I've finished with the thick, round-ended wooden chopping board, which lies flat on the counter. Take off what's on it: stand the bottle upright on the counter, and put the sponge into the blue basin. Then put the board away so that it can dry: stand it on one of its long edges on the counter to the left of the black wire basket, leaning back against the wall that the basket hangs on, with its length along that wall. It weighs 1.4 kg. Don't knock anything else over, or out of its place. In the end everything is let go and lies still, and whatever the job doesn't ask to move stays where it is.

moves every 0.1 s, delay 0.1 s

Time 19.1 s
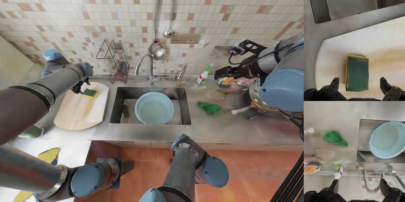C562 R583594335496588547400498496088 L370669369500600500475500403087

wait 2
L500519501500502499500
L503553501500507499500
L504570500500509499500
L504564499499508500500
L504546498499506500500
L503527498499503500500
L502515499
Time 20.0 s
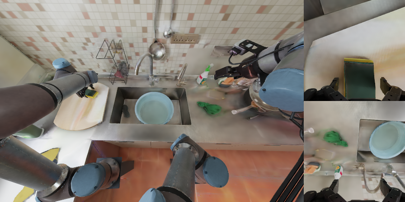C562 R583594335496588547400498496088 L371684369500600500469500405087

L501508499
L501505500
L500503500
hold
hold
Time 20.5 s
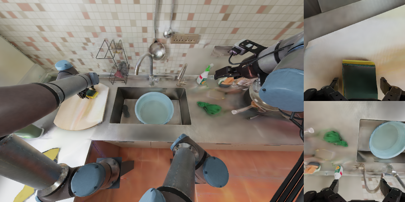C562 R583594335496588547400498496088 L371687369500600500468500405087

hold
hold
hold
L500499500501500500460
L500499500501500500460
L500499500501500500460
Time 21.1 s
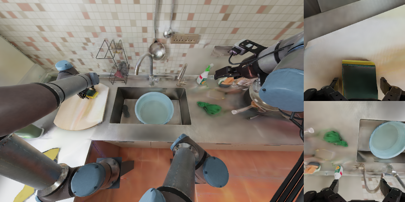C562 R583594335496588547400498496088 L371687369500600500468500405086

hold
L500499500500500500460
L500499499500500500460
L500499500500500500460
L500500500500500500460
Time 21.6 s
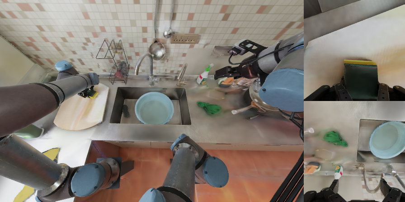C562 R583594335496588547400498496088 L371687369500600500468500405057

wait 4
L500495497
L500490495
L500489495
L500485493
L500483492
L500486494
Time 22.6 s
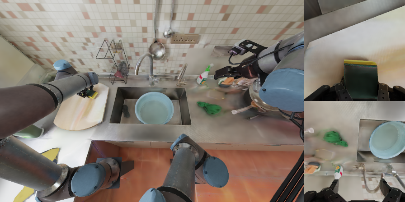C562 R583594335496588547400498496088 L371684367500600500468500405057

L500484493
L500483492
L499486494
L499489495
L499493497
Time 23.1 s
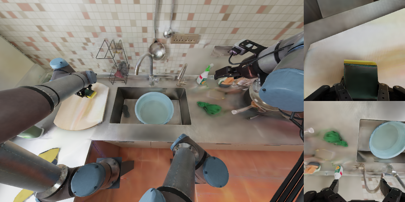C562 R583594335496588547400498496088 L371679365500600500468500405057

L500496498
L500498499
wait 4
L512499499500503499490
L542498493500510498490
L586496482501521495490
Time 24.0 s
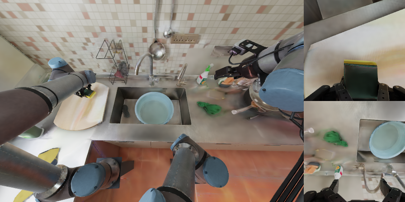C562 R583594335496588547400498496088 L372678365500600500467500406057

L630495464501533493490
L614496466501529494490
L635498446501536492490
L599500455501527494490
L615503434501534492490
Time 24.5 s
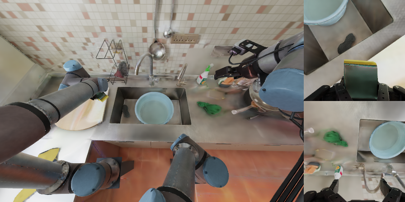C562 R583594335496588547400498496088 L407677354507600500440504420056

L619507415501539491490
L596507427501533492490
L592510416500535492490
L577512417500532492490
L561511428500527494490
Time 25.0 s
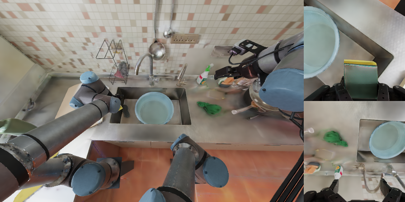C562 R583594335496588547400498496088 L437679332515599497417511446056

L541509447500520495490
L524506467500512497490
L512503483500507498490
L506502492500503499490
L503501497
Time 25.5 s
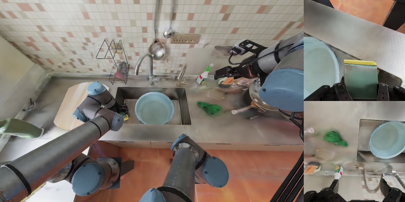C562 R583594335496588547400498496088 L447681319518598494410514460056

L502500499
hold
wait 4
L502502503
L509507511500500502490
L521515522500501503490
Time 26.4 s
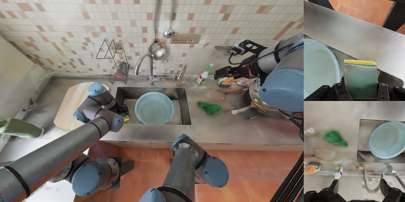C562 R583594335496588547400498496088 L448681319518598494409514460056

L535525534500502504490
L550538545501502506490
L565552552501503507490
L578567554502503508490
L588581552502503508490
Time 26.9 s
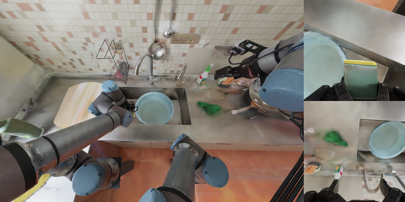C562 R583594335496588547400498496088 L461691331513599494408510462056

L570567538502502506490
L574576532502502506490
L575583525503502506490
L579593519503503507490
L578598513504503506490
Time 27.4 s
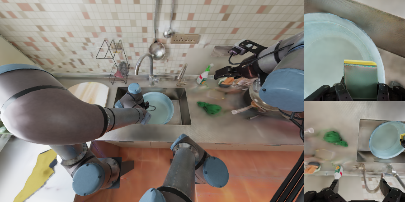C562 R583594335496588547400498496088 L484714342506600496407504465056

L570595506504503506490
L558584500503502505490
L542565498503502504490
L527544497502501502490
L515526498
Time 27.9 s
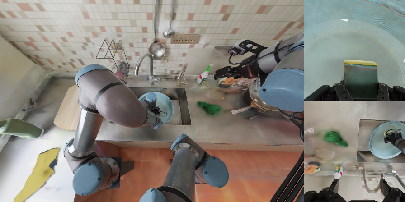C562 R583594335496588547400498496088 L503738344501600500406500467056

L507514499
L503507499
L501504500
L500502500
hold
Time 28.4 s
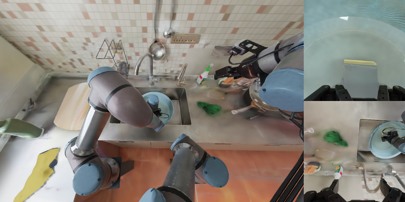C562 R583594335496588547400498496088 L504742343500600500406500467056

hold
hold
hold
L500500500500500500531
L500500500500500500531
L500500500500500500531
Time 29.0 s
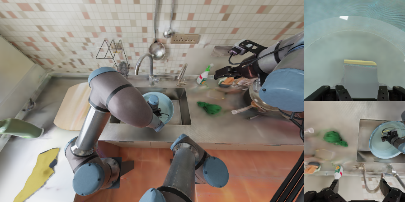C562 R583594335496588547400498496088 L504742344500600500405500467056

L500500500500500500531
L500500500500500500522
L500500500500500500506
hold
hold
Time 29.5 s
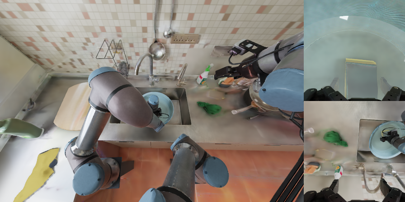C562 R583594335496588547400498496088 L504742344500600500405500467087

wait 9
L498496500
L493485501499499501500
L484469502
L473449503499498501500
L460430502498497501500
L447414498498496501500
L434402491497496501500
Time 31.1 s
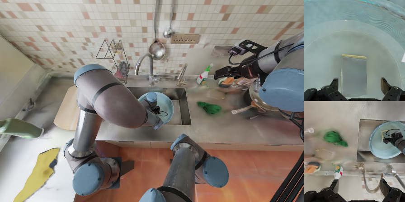C562 R583594335496588547400498496088 L497729344499600499406499466087

L423395482497495501500
L437418483498496501500
L430418475498496501500
L424419466497496501500
L415416455497495501500
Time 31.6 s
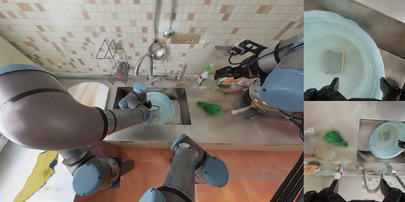C562 R583594335496588547400498496088 L477702340498600496408497461087

L431435461497496501500
L429438453497496501500
L429444447497496501500
L427447441497496500500
L429453438497496500500
